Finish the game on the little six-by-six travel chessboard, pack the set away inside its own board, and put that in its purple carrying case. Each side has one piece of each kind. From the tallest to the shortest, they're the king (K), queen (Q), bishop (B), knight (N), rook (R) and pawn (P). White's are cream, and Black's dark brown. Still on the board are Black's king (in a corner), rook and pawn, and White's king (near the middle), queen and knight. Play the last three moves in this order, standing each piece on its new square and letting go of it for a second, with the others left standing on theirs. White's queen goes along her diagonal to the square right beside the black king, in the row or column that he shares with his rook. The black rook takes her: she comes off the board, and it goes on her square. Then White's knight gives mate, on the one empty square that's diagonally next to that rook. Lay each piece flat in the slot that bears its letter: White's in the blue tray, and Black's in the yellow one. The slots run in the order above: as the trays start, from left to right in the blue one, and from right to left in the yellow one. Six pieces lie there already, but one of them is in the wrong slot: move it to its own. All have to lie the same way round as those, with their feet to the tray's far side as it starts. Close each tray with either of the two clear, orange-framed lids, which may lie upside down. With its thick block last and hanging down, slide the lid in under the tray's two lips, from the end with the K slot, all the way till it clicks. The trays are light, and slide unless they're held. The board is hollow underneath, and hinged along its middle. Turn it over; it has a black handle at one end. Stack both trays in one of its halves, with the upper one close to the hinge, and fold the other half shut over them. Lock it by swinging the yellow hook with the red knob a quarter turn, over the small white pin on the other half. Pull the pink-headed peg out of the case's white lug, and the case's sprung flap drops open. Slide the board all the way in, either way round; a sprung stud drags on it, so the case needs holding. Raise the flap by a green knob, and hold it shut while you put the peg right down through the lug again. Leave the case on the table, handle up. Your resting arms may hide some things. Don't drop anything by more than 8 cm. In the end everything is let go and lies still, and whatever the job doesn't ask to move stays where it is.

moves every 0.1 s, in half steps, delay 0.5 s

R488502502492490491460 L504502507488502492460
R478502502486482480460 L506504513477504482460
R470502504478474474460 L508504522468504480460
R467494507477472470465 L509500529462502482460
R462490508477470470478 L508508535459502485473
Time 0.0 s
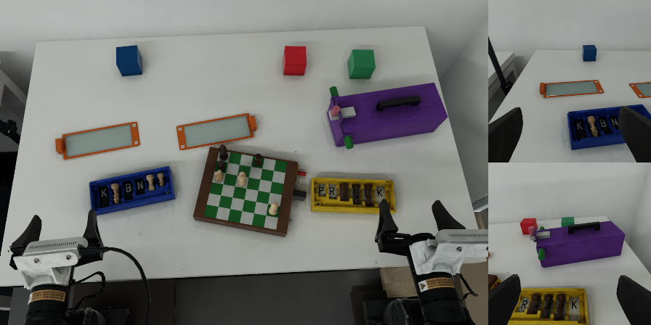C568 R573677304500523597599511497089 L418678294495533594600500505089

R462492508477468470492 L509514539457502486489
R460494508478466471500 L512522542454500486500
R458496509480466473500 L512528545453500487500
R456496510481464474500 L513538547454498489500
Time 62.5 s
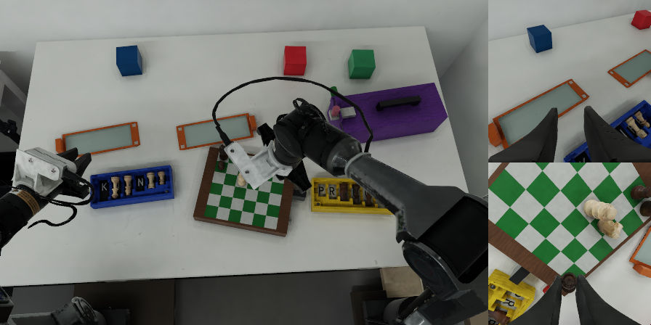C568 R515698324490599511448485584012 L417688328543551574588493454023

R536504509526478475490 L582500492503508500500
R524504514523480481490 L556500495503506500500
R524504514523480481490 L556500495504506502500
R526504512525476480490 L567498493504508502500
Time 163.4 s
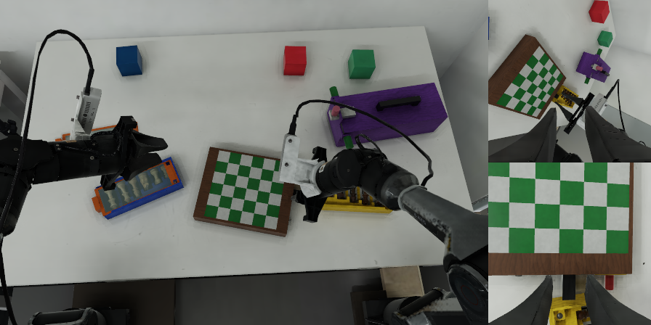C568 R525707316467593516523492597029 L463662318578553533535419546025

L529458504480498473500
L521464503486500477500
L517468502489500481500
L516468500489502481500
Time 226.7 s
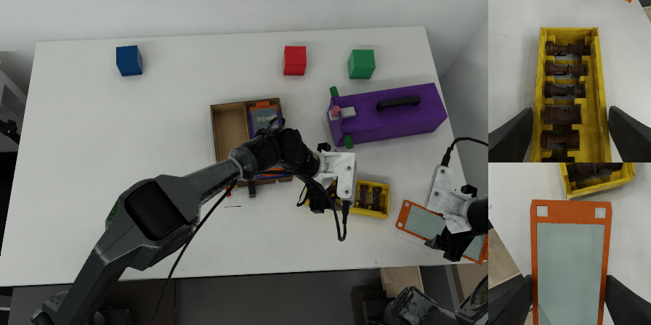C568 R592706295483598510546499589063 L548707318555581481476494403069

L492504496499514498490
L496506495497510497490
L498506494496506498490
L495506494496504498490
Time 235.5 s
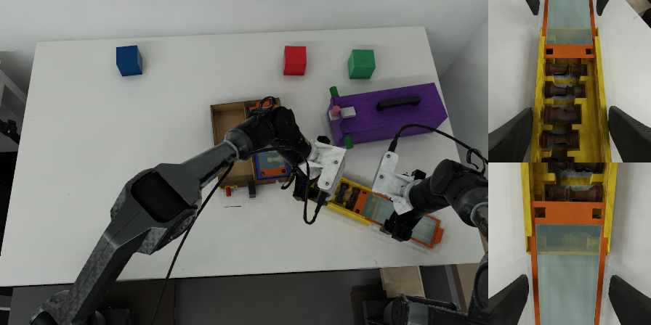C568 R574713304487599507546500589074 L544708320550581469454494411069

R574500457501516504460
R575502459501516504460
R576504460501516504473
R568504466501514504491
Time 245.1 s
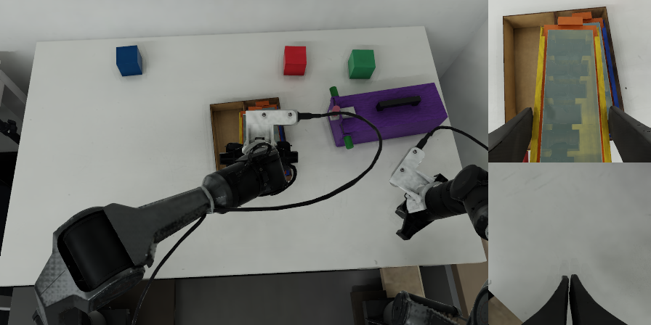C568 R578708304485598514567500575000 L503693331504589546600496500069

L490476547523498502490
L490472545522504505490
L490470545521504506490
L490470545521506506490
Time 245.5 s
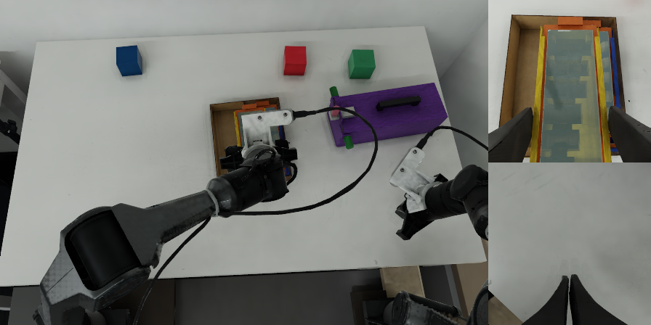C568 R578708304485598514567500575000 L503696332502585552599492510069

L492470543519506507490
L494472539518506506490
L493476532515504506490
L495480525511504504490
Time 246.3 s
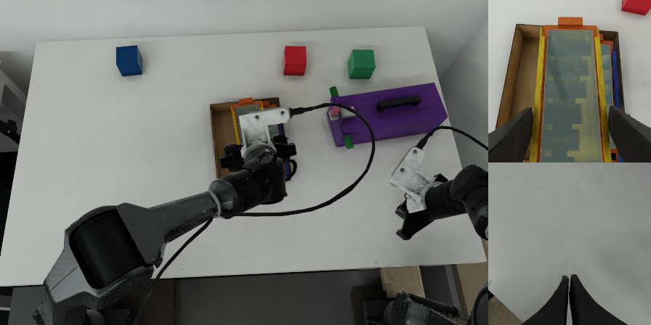C568 R578708304485598514567500575000 L503695336501582558599490513069

hold
hold
L518504500
L533508502497502503490
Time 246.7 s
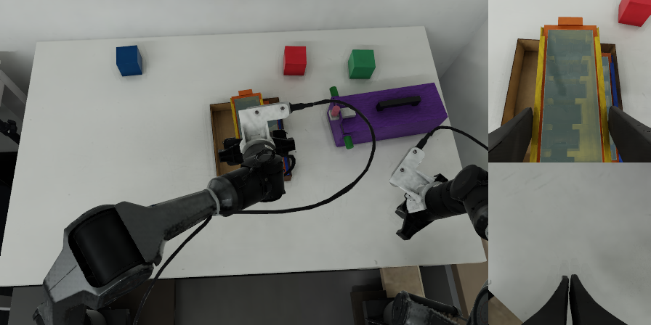C568 R578708304485598514567500575000 L502694338501579561599491511069

L533510502
L527514495495504504490
L522514492495502504490
L519512492495502504490
L518510490
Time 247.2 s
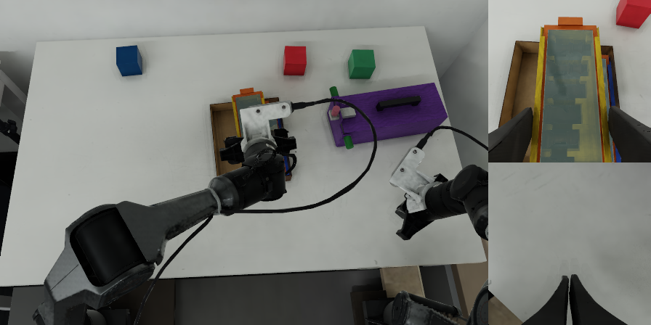C568 R578708304485598514567500575000 L504693339501579562599490510069

L511506491
L505510491
L501512492
L498516491
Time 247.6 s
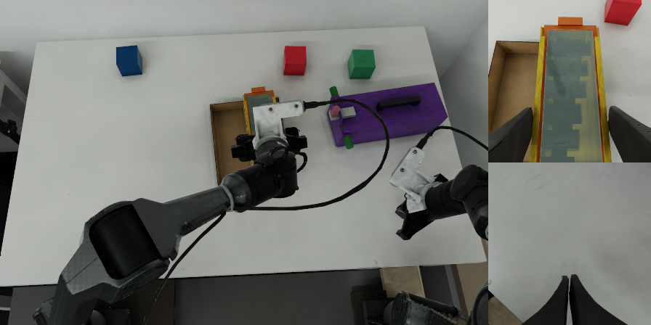C568 R578708304485598514567500575000 L508695340502579561599491508069

L499516493
L501510492
L501508492
L499504493
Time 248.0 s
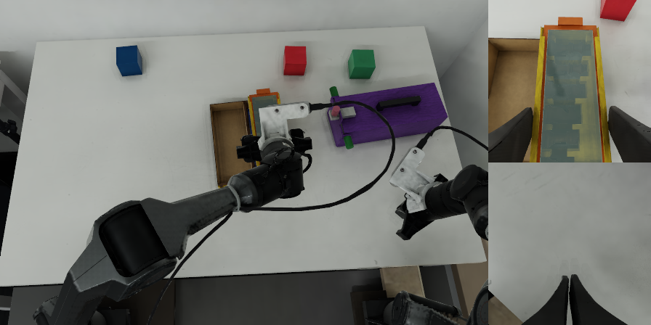C568 R578708304485598514567500575000 L511697340502580561599492507069

L499502493
L499502493
L499502493
L499502493
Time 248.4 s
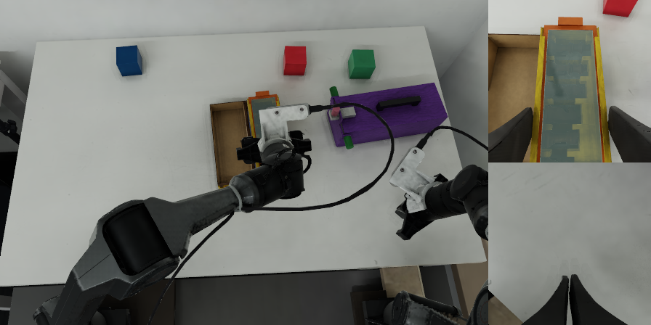C568 R578708304485598514567500575000 L511698340501580560599493508069

L499500496
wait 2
L500496500
L500496500
L500496500
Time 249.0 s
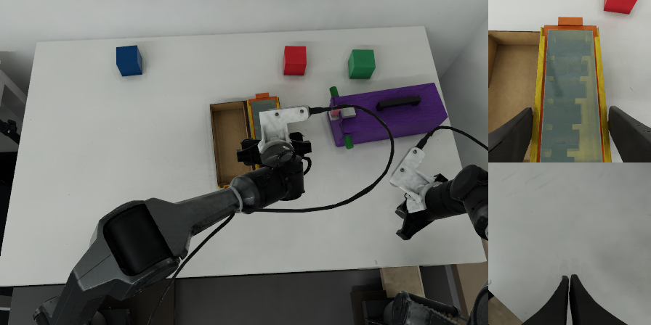C568 R578708304485598514567500575000 L511699339501580560599493508069

L501496502
L501496502
L501496502
L501496502
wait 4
L503502500
L503504500
L503508500
L503512500
L503512500
L502512499
L500512500
L499514498
L499512498
L499512498
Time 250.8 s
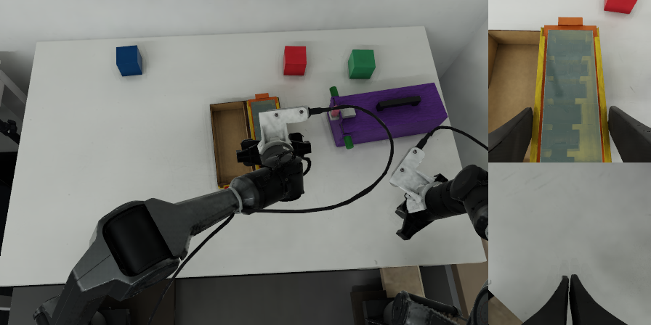C568 R578708304485598514567500575000 L511699339501580560599493508069

L499512498
L499510498
L499508498
L499504498
L499504498
L499504498
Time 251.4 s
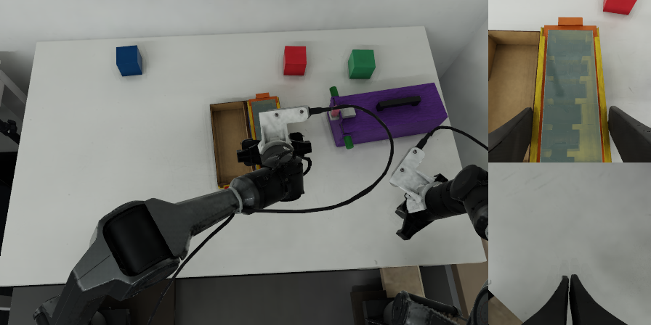C568 R578708304485598514567500575000 L511699339501580560599492508069

L499504498
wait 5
L496502498
L494502499
L492502499
L489502499
L489502499
L490502498
L492502496498498501514
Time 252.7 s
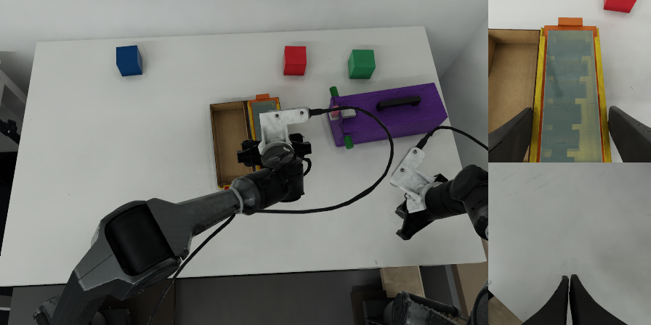C568 R578708304485598514567500575000 L511700339501580560599493508069

L492502496498498501509
L490502498498498501507
L494498502
L497496503
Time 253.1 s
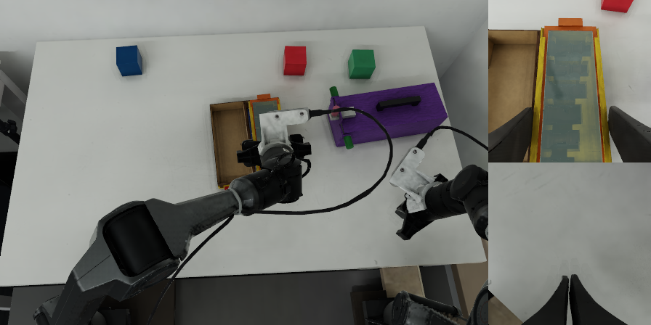C568 R578708304485598514567500575000 L511700339502580561599492506069

L498494501
L498474501498500501500
L497454500495502504500
L493454501489514512500
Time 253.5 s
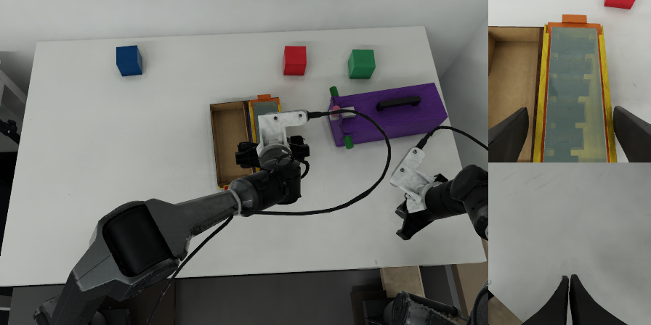C568 R578708304485598514567500575000 L510701339502580560600493507077

L488464502483524517500
R487472503500502500500 L483478504478530518500
R474446506500504500500 L480484504478530518500
R470438507 L481486503482526513500
R451456513498512501500 L481484503482526510460
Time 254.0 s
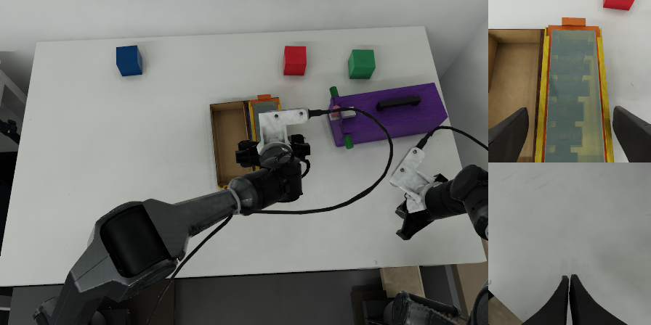C568 R578708304485598514567500575000 L510699339501581559600493506077

R433476517497516503500 L480482504482526507460
R421488521498520504500 L478480505482528507460
R417492525500524503500 L474478506484528506460
R415494529500524503500 L471476506484528503468
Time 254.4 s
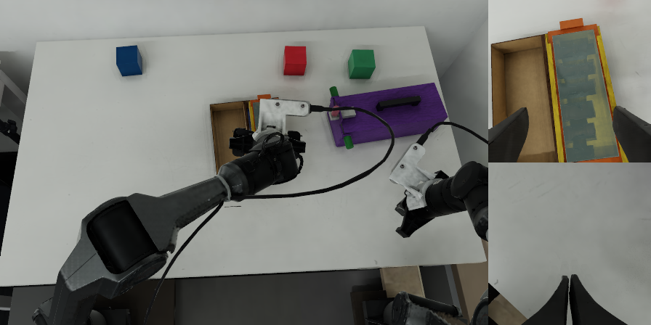C568 R577704304485598515567499574000 L507695339501587550600503493077

R414496535501524502500 L471476506483530501486
R442498530503518500500 L481484503487522500500
R442498530504518502519 L478486502487522497500
R433498532504520502519 L474484503488522495500
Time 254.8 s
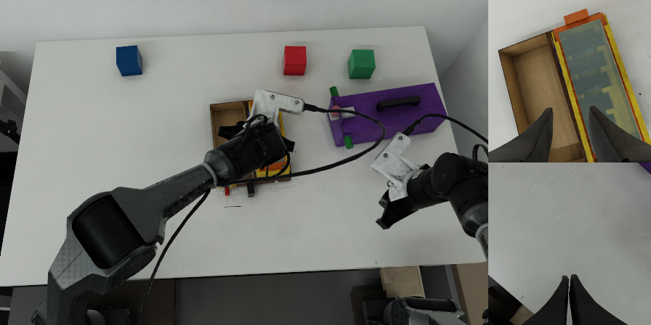C568 R565699306485598513572502569000 L501693340500592539597509477023

R419496537505522503513 L467480504485528494500
R439496530507516502500 L478488502488520495500
R438494531507516502500 L476490502489522493500
R430494535507518502500 L471488503490524491500
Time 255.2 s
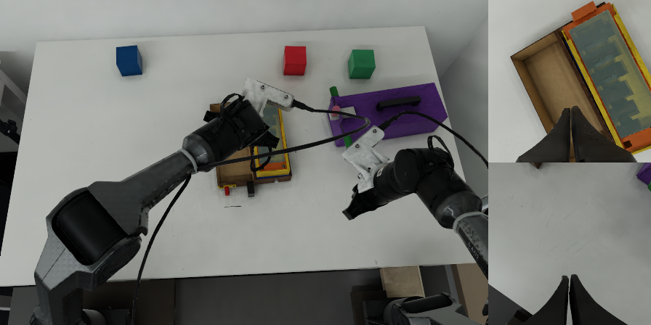C568 R553698309486598512580504561003 L495689341502595531592510463000

R414494540507522502500 L464484504488530489500
R436494533508516504500 L478488505491522489500
R434492534508516504500 L480490504491522486500
R427490535508516504500 L475490505492524484500
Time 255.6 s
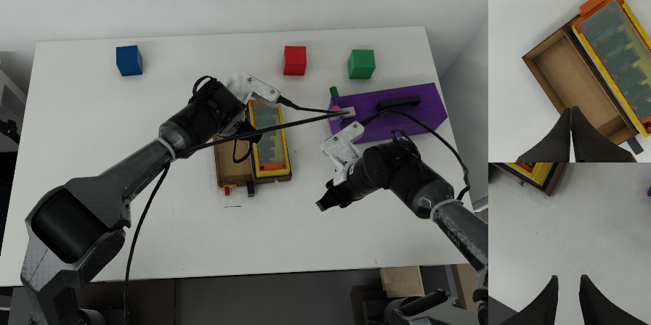C568 R543698311487598513585504552018 L488686343505597524587508452000

R413488539508518504500 L470486504490530482500
R436488530508514504500 L481490503494522484500
R436488527507514505500 L484492503496522483500
R429486528507516505500 L483492504496524480500
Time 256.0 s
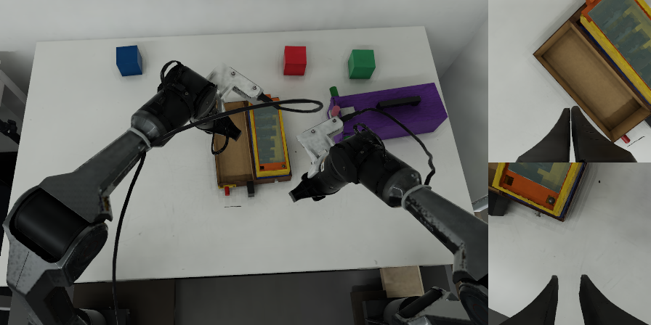C568 R533699315490599513590504543018 L481684344509598518580504440000

R413484533507518505500 L478490505496528477500
R435484525508514504500 L488492505498520478500
R436482527508514504500 L493494504499520477500
R429480528508514504500 L494496505501522476500
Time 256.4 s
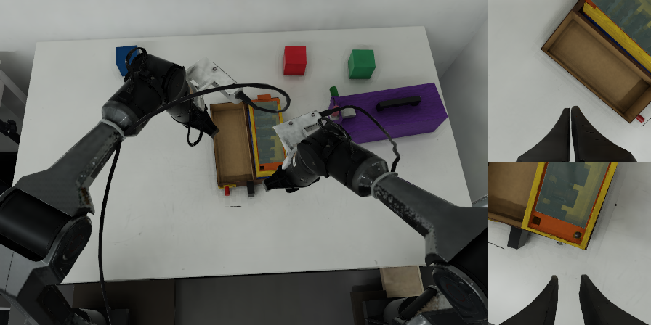C568 R522699318490599514594504535018 L473682346514598513571499430000

R414478535509518505500 L489496506501526473500
R435476525509512505500 L499496506501518476500
R435476525509514505500 L504498505502518475500
R426474527509514505500 L504500505504520473500
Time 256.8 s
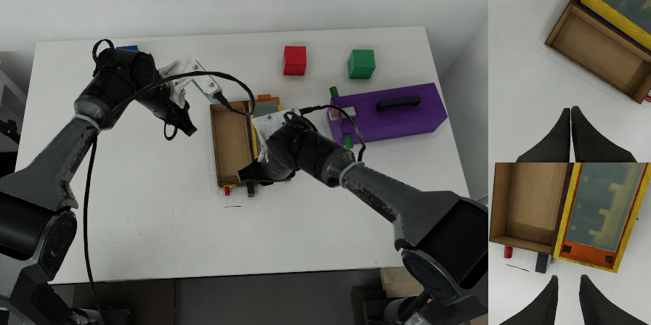C568 R512700321491599514596504527018 L467681347520597509562494421000

R419472531511516507500 L504500505504524471500
R440472524511512507500 L508498506502516475500
R456484519511508507500 L514500504502514475500
R466492518511504507500 L518506503501514473500
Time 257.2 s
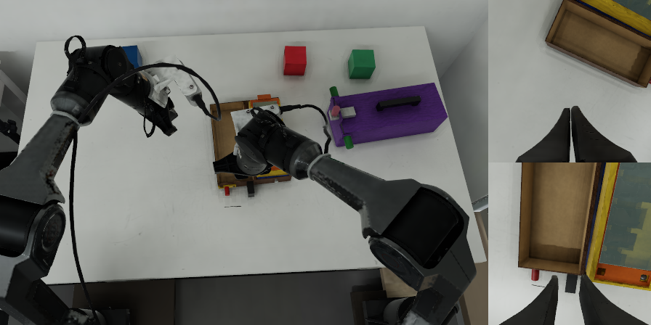C568 R501701325493599515598504518018 L461681348527596507550492414000

R470496520511504507500 L519508505501514473500
R468490521512502508500 L521508506499512474500
R468482521515502508500 L522510505498508476500
R470476520516500510500 L524510504498506476500
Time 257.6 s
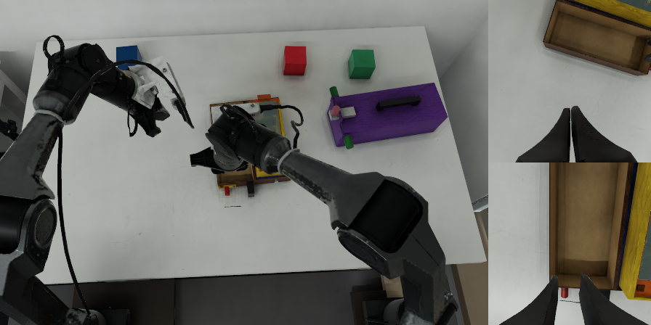C568 R490703327495599515600504508018 L458681348534594506538492408000

R474470519516498510500 L525506502496502477500
R478464518515498511500 L527510504497506474500
R480462517513498510500 L527514504500510472500
R482460515513498510500 L527520504500514469500
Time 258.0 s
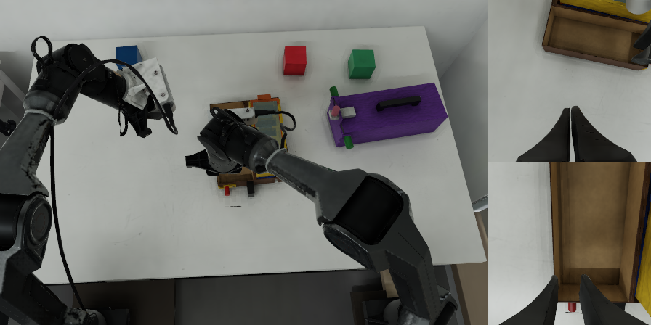C568 R489708328497599513600502505018 L456681349539592506530493405000

R482458515513498510500 L527518504500514469500
R483458514513498510500 L529510504498508473500
R483458514513496510500 L531504503495502475500
R486460514512498508500 L531500503495498478500
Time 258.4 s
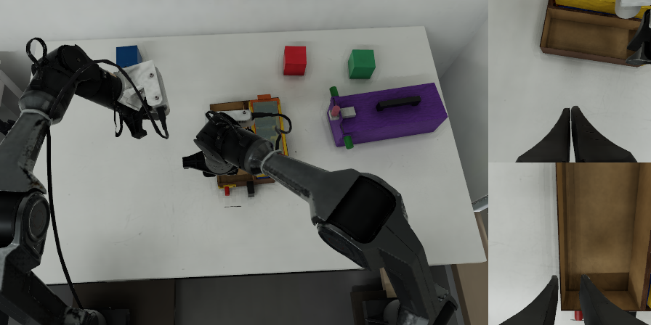C568 R487710328497599514600503504018 L455682349543590505523494403000

R489468512511498507500 L531498503493496480500
R492480506505498503500 L530500501493496480500
R497492503 L530500501493494480500
L528498503495494481500
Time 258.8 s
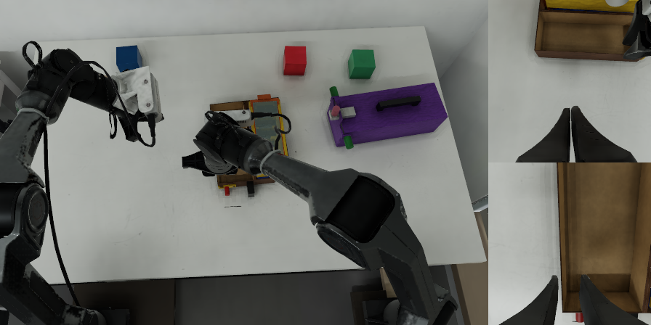C568 R486710329496599515600503504018 L455685349548588503514496401000

L523494502496496485500
L515492503498496488500
L510492502499498493500
L506494501
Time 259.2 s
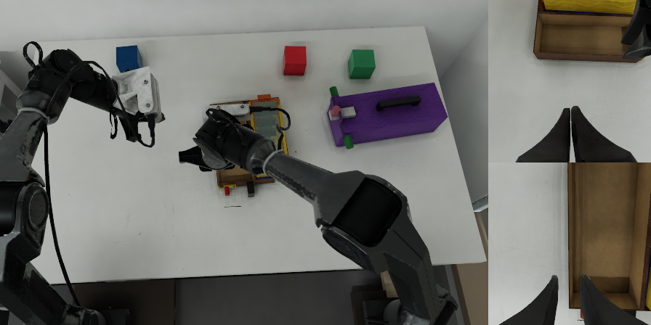C568 R484706331493598519600506505018 L455686349550587502513495401000

hold
hold
hold
R500512497499498498500
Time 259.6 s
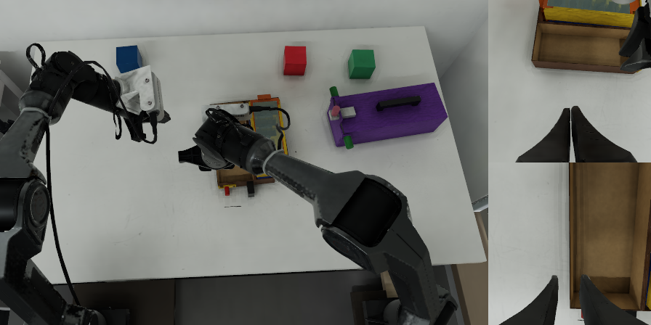C568 R484706331493598519600506505018 L458686350555584502515492401000

R500522497499496496500
R502528496498494494500
R502534496498496494500
R502534499498496494500
R502532499496498495500
R503532500496498495500
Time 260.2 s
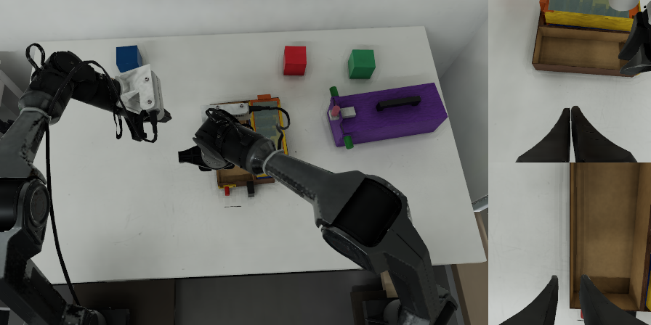C568 R484706331493598519600506506018 L458685350556583502515492402000

R500530500
R498524501
R498518501
R500512500
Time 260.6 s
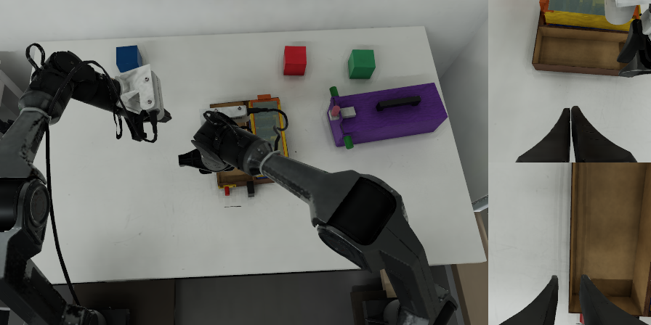C568 R484709330495598518600504508018 L458685350556583502515492402000

R499510498
R499510498
R500512500
R500510500
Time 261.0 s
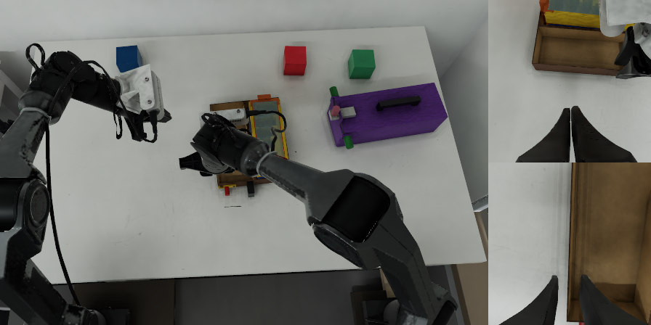C568 R485712330496598517600503509018 L458685350556583502515492402000

R500506500
hold
hold
hold
R502500499499502498482
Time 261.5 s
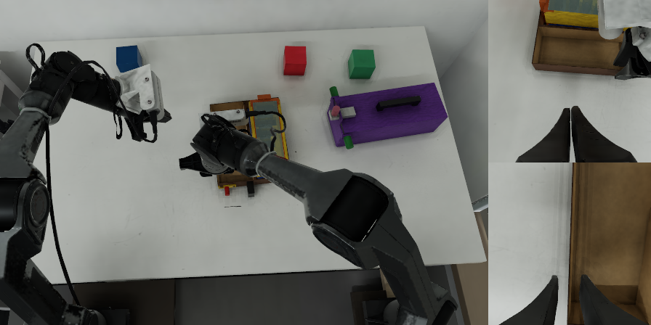C568 R484713330496598517600502509018 L458685350556583502515492402000

R502500499499502498482
R502500499499502498494
hold
hold
hold
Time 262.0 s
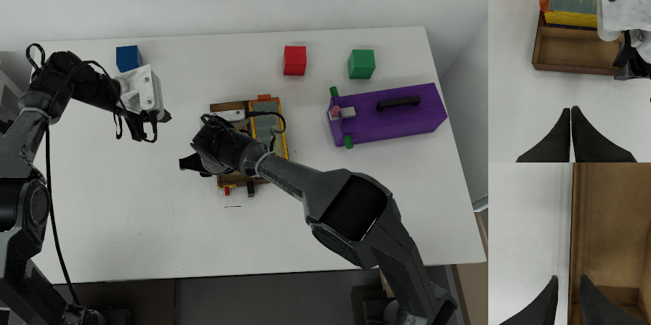C568 R484713330496598517600502509018 L458685350556583502515492402000

R500490500499500514499
R500480500496500529499
R500472500495500541499
R501468502494500546499
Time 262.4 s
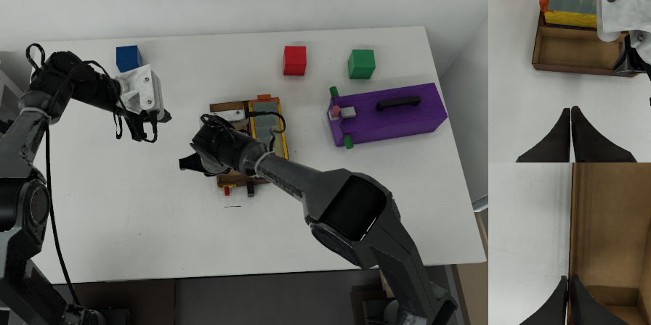C568 R484713330496599517600502509002 L458685350556583502515492402000

R503468503496502548499 L518508500
R505468503494502549499 L537516501
R505468503494502549499 L551524502502496499500
R507468505494502549499 L556528505502494499500
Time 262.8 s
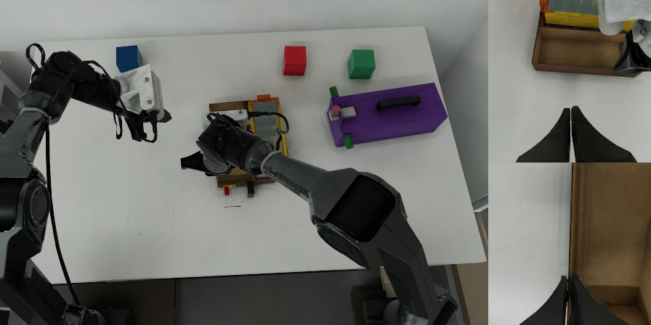C568 R484712330492598516599507509002 L458685350556583502515492402000

R508470506494504549499 L555530506502492499500
R509470505494504549499 L556532508500492500500
R511474507494504546499 L552532509500492500500
R509478505493504542499 L546530508500492500500
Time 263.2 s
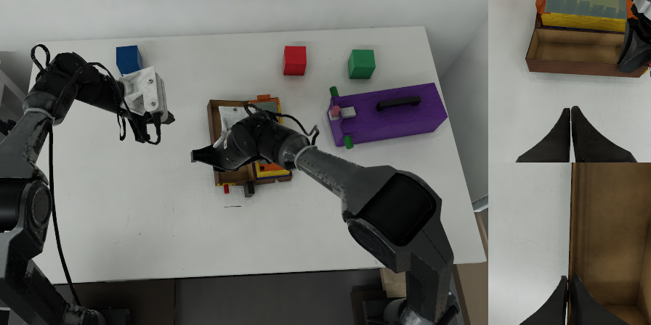C568 R484706329465593512593535509002 L461686349556583501514492401000

R508480506494504536499 L536526509500492500500
R504486505495504525499 L520518509500492500500
R505486506495506528499 L508514509500494500500
R509484505494504531499 L502510509
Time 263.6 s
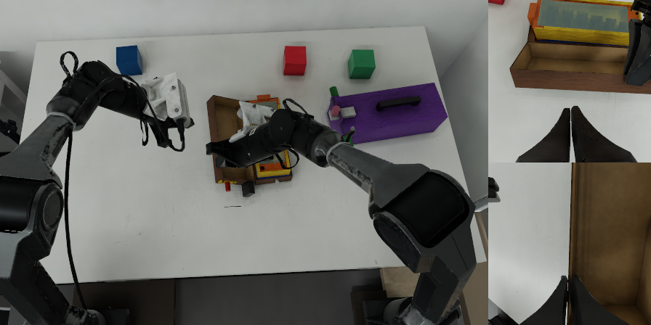C568 R485701330442581509582557507002 L471690348557582502515493401000

R512484505494504534499 L501508510
R512484505494504534499 L501508510
R512484505494502534499 L499508508
R514484504493502535499 L499506508
